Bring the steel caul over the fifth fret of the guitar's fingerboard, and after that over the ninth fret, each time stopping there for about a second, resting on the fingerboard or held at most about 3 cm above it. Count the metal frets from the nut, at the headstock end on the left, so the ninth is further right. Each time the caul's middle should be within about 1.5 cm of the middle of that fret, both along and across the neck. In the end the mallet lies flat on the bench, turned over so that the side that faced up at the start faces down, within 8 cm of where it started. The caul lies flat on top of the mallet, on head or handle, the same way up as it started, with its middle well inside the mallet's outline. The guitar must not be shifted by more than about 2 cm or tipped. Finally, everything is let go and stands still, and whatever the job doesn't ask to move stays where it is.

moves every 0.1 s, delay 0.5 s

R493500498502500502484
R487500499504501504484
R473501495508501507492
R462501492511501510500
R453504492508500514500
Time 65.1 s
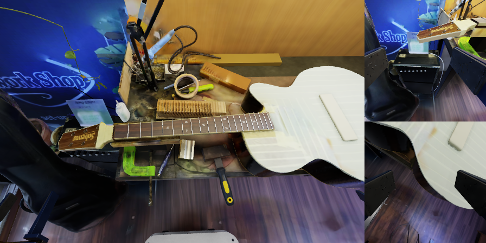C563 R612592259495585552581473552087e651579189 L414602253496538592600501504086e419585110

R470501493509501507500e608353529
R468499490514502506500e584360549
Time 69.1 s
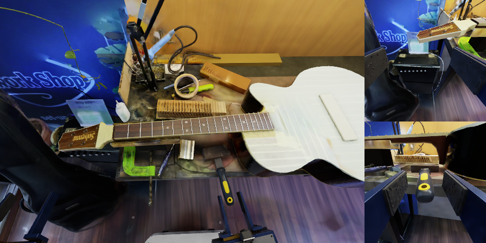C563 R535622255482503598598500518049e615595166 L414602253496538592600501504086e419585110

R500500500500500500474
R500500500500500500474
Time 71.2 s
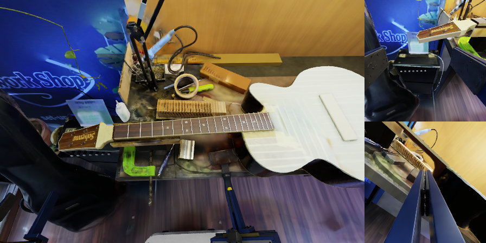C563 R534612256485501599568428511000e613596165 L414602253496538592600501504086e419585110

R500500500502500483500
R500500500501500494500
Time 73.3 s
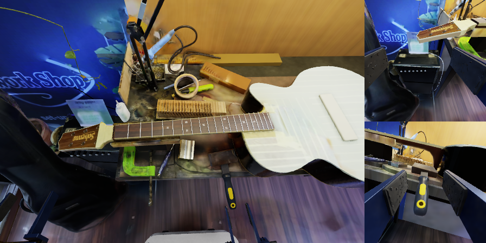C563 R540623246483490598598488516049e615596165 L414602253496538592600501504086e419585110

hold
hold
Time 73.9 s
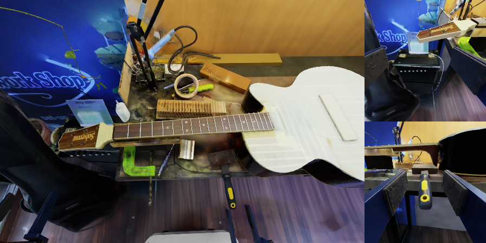C563 R541624246484487598599500517049e612596166 L414602253496538592600501504086e419585110

R496512522
R496506515
R499504507500500500460
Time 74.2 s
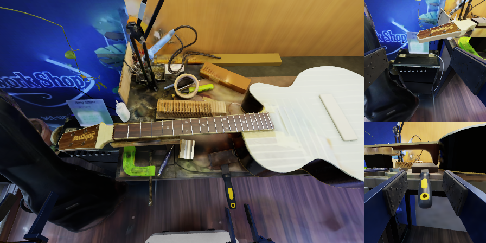C563 R541626247483486598599500517049e611596167 L414602253496538592600501504086e419585110

R500501502500500500460
R500500500500500500472
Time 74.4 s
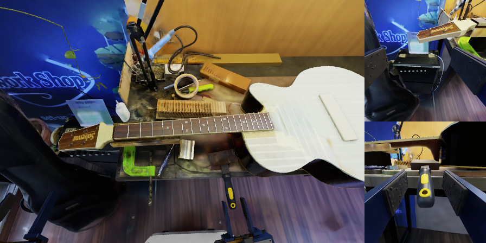C563 R540630252483483597598501517049e605595170 L414602253496538592600501504086e419585110

R500500500500500500474
R500500500500500500474
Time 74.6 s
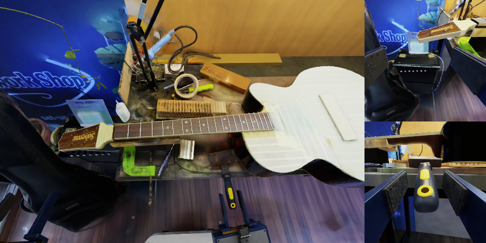C563 R539632256483481597599500517049e599594173 L414602253496538592600501504086e419585110

R500500500500500500474
hold
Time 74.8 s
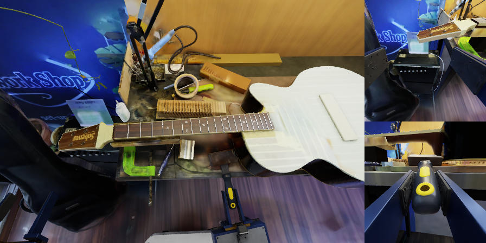C563 R539633257483481597599500517027e597594173 L414602253496538592600501504086e419585110

hold
hold
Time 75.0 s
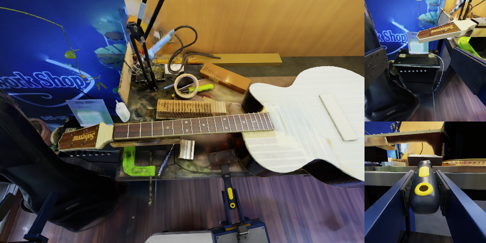C563 R539633257483481597599500517027e597594173 L414602253496538592600501504086e419585110

hold
R498495500498499500490
R497491499496499500490
R496483498491500500490
R494477498487500499490
R495473499486500499490
R495474499485501498490
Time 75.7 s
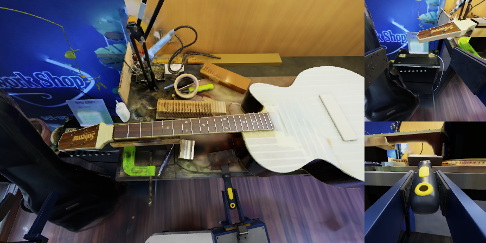C563 R538632257483482597598500517027e599594173 L414602253496538592600501504086e419585110

R496481500489501499490
R497488500492500501490
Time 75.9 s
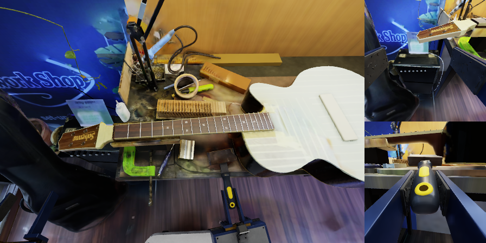C563 R537630257482486598598500518027e604595173 L414602253496538592600501504086e419585110

R499495500496500500490
hold
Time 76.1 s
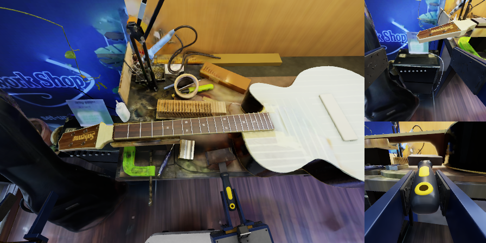C563 R535623257482499598598500518027e613595170 L414602253496538592600501504086e419585110

hold
hold
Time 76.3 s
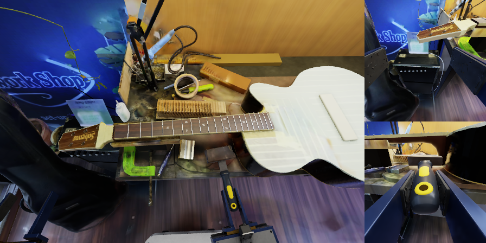C563 R535619257483506598599500517027e616595169 L414602253496538592600501504086e419585110

hold
hold
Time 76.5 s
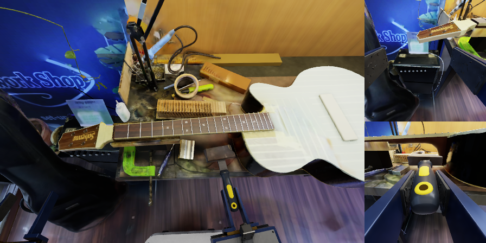C563 R534617257483511598599501517027e616595169 L414602253496538592600501504086e419585110

R499498499501500496490
R499496499501500491490
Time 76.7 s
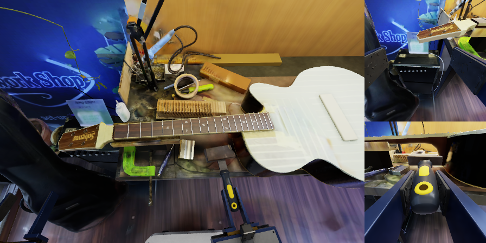C563 R534617257483512598599501517027e616595169 L414602253496538592600501504086e419585110

R497493498502501483490
R496490496503502476490
R496489496504501466490
R497489497505501458490
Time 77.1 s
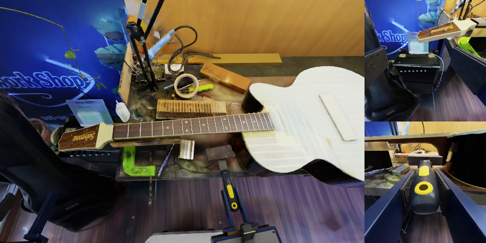C563 R534617257483511598599500517027e616595169 L414602253496538592600501504086e419585110

R498493498506501452490
R499497499506501449490
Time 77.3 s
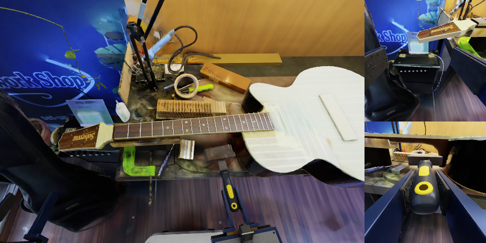C563 R534616257485512598598490517027e615595168 L414602253496538592600501504086e419585110

R500499500506501447490
R499498500506501447490
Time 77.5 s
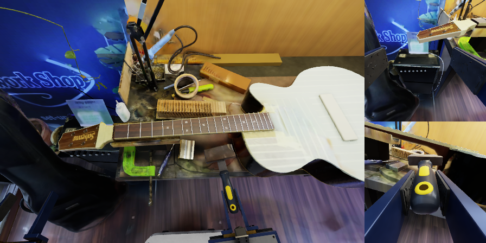C563 R534614256488512599594468515027e612595168 L414602253496538592600501504086e419585110

R499498501507501447490
R499498502507501447490
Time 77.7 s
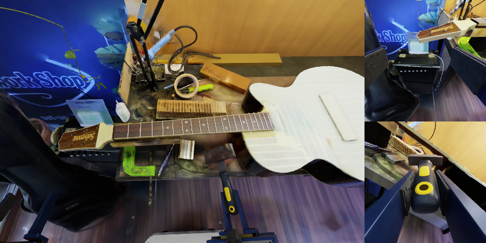C563 R533612255493509599571430512027e608596168 L414602253496538592600501504086e419585110

R499499503507501447490
R498499503506500447490
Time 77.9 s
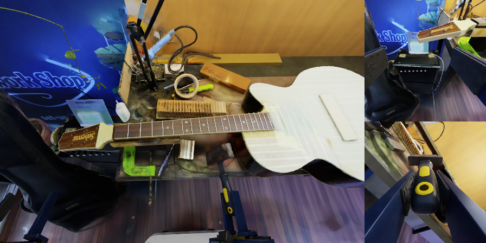C563 R533612255496506600537407507027e605595168 L414602253496538592600501504086e419585110

R498501506506500449490e504498514
R499503509506500451490e504498516
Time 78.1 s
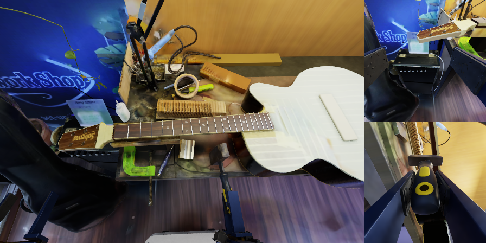C563 R533612255498501600497400501027e603595169 L414602253496538592600501504086e419585110

R498506517506501459490
R496509524505502467490
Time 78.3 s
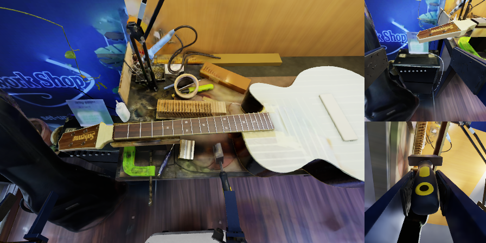C563 R533612255498497600467406497027e602595170 L414602253496538592600501504086e419585110

R496510526504502470490
R496511526504501472490
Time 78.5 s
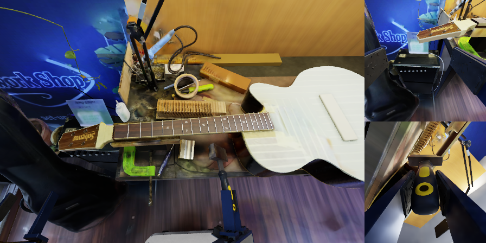C563 R532612256496493600433426492027e602595172 L414602253496538592600501504086e419585110

R497517521503501483490
R498521516501500493490
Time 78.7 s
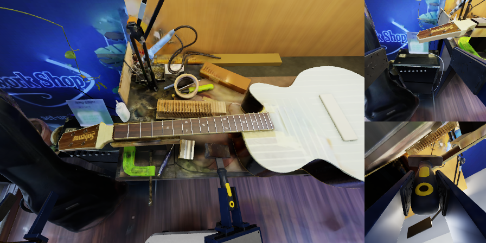C563 R532613258493490599412454489027e603594175 L414602253496538592600501504086e419585110

R498517508
R499513503
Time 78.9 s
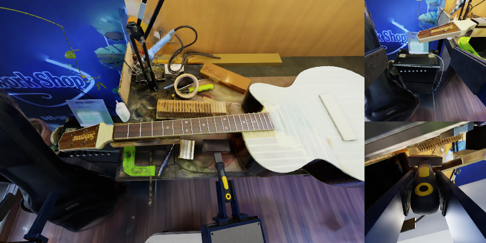C563 R531615264491488599403477488027e601594178 L414602253496538592600501504086e419585110

R499506501
hold
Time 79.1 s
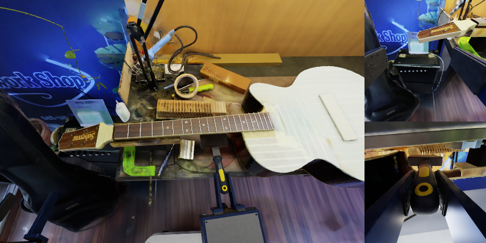C563 R530620270489486598401497488027e597592181 L414602253496538592600501504086e419585110

hold
hold
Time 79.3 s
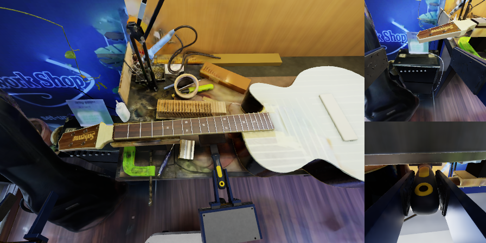C563 R530623271488487598401500488027e595592182 L414602253496538592600501504086e419585110

R500501500500501500516
R500501500500501500516
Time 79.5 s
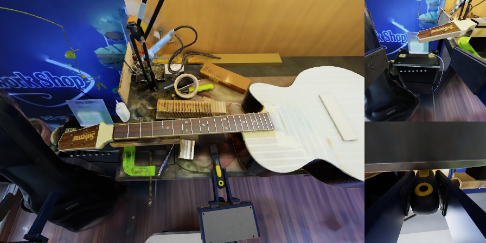C563 R530624272489485598401499488027e592591182 L414602253496538592600501504086e419585110

R500501500500500500511
hold
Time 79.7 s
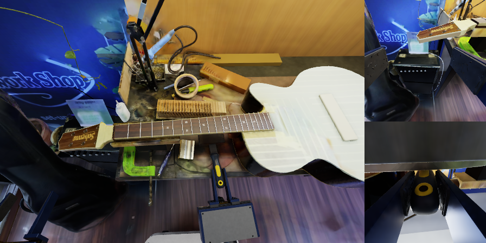C563 R529624272489485598401499488027e591591182 L414602253496538592600501504086e419585110

hold
hold
R500494496498500503500
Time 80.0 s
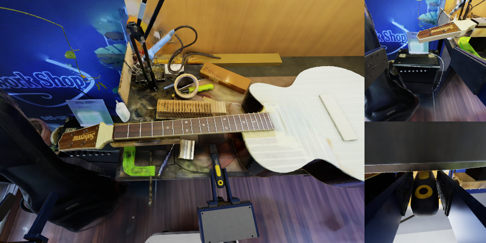C563 R529624272489485598401499489042e591591182 L414602253496538592600501504086e419585110

R501489493495500505500
R502479487491499509500
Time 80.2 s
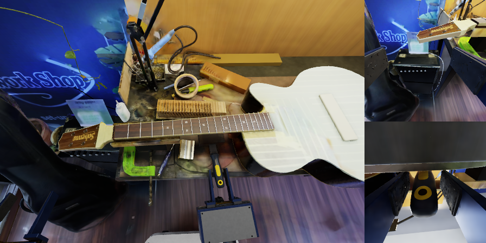C563 R529624272489485598401499489042e591591182 L414602253496538592600501504086e419585110

R502470481487499513500
R497476484489499530500
R491485489491500545500
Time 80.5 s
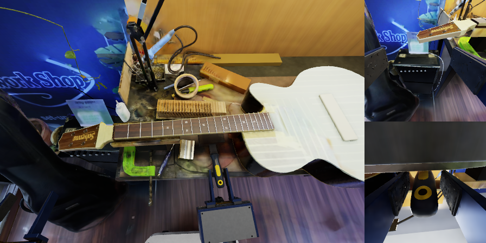C563 R529624272489486598401498489042e592591182 L414602253496538592600501504086e419585110

R488490494493501550500
R486491496494501553500
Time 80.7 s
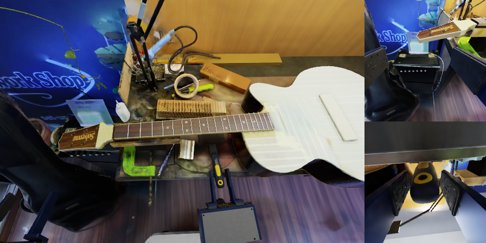C563 R530621270490490599401493489042e597592181 L414602253496538592600501504086e419585110

R486493496494501552500
R486493495494502552500
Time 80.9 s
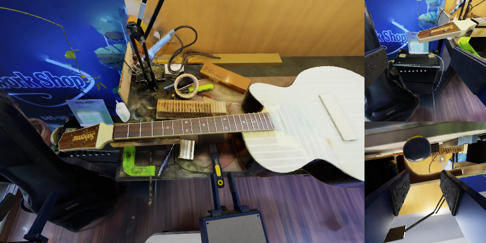C563 R530614266490498599403477490042e604594178 L414602253496538592600501504086e419585110

R486494496494503552500
R485494498494503552500e485498499
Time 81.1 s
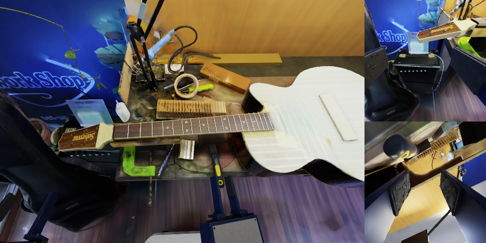C563 R528612264490502599417444493042e604594176 L414602253496538592600501504086e419585110

R484496503494507551522e474496500
R484499507493511550522
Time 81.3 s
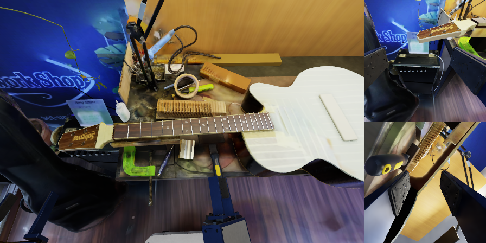C563 R525610263490503599446416497042e602594175 L414602253496538592600501504086e419585110

R482502511491515548507
R481505514489518546500
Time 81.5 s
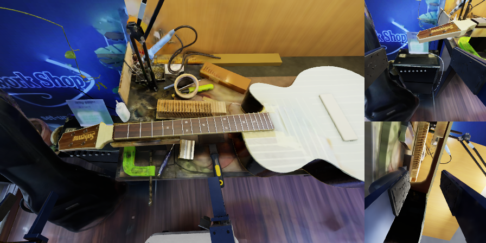C563 R521609262490506599493400505042e598594173 L414602253496538592600501504086e419585110

R481505516488518545500
R481505516489518544500
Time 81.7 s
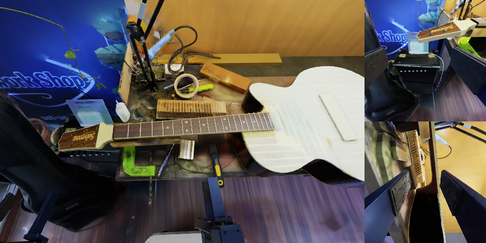C563 R518608262492508599532406510057e593593173 L414602253496538592600501504086e419585110

R484505513491516537500
R486503511492512530500
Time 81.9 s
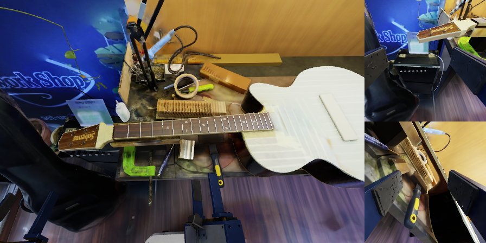C563 R515608264497512599558419511064e587592172 L414602253496538592600501504086e419585110

R491502507494508521500
R494501505496505513500
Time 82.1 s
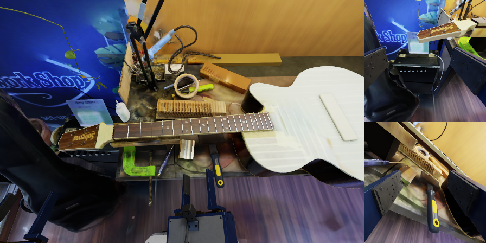C563 R511610267505522598583445508064e576588172 L414602253496538592600501504086e419585110

R497500502499503506500e498497506
Re500499505
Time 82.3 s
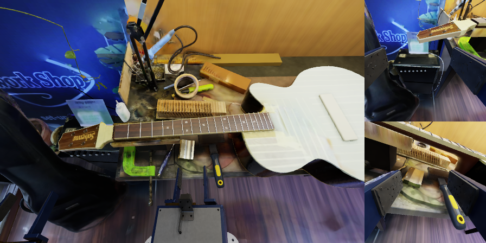C563 R508611270509532594596473499064e568584172 L414602253496538592600501504086e419585110

hold
hold
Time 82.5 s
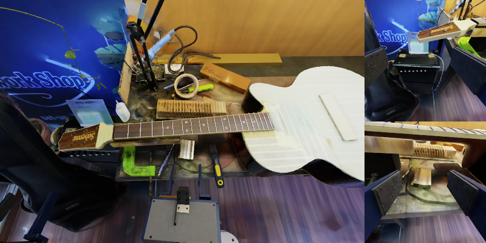C563 R505612272510540591599492493064e563581173 L414602253496538592600501504086e419585110

hold
R501504506
